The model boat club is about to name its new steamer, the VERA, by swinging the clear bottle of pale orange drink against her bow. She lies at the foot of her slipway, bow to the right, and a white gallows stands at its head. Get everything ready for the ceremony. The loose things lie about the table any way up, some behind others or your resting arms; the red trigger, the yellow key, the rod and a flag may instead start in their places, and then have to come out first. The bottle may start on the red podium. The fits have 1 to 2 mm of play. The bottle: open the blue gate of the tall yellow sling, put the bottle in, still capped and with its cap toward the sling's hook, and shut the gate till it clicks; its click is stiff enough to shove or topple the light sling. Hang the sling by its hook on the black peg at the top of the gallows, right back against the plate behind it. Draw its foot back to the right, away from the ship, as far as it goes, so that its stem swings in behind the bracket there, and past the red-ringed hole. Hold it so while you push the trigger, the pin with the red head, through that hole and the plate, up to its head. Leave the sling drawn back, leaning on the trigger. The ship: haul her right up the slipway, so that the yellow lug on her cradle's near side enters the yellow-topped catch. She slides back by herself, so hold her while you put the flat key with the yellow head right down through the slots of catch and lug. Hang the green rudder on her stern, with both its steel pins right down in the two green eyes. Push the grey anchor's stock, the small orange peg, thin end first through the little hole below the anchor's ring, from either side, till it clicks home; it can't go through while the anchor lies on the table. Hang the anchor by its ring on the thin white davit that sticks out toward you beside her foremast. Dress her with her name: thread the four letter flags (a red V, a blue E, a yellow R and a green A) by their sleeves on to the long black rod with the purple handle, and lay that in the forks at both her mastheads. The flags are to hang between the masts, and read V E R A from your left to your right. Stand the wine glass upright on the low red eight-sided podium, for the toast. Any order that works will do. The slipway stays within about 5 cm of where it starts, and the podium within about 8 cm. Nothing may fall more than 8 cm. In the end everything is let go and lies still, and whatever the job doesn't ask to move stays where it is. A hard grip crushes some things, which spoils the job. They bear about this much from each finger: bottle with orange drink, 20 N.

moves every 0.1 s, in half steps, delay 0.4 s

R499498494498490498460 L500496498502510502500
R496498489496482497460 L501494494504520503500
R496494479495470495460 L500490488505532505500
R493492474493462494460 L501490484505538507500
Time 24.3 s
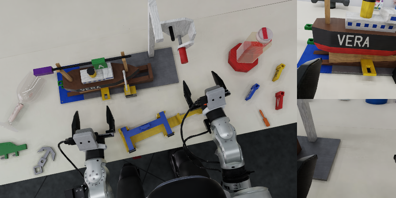C579 R535694305469518593595500532082e559687218 L461690281488511599598485514082e478685192

R494492468493458493464 L498490481504542509500
R492492468493458493482 L499494477504542509500
R493492466495460493500 L497498473504542509500
R493492464496460491500 L496502471504540509500
R494494462496458491500 L496506469504540511500
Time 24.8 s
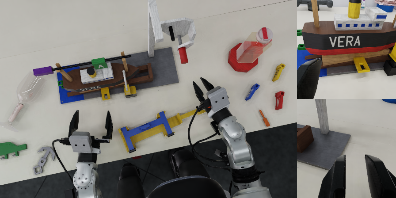C579 R534694301452523585587496550009e566685219 L462689278508509599599488493082e472683190

R493492464498458489500 L497510467503540513500
R493494464498460489500 L499514465501542515500
R495498464499460487500 L501518465501542516500
R493498464499460487500 L507524465499540516500
R492498462497460487500 L512528464497540516500
